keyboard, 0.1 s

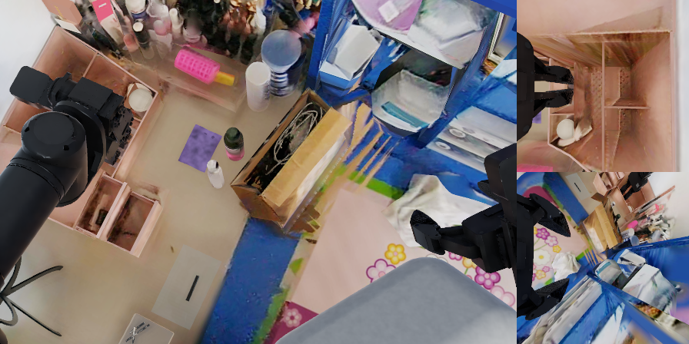R 257 903 172, -24 84 49, 91 2 41, 92. L -239 1103 294, -6 100 3, 42 0 91, 9. Camera 1138, 0 97 22, 100 0 0

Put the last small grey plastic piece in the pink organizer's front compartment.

L> z15
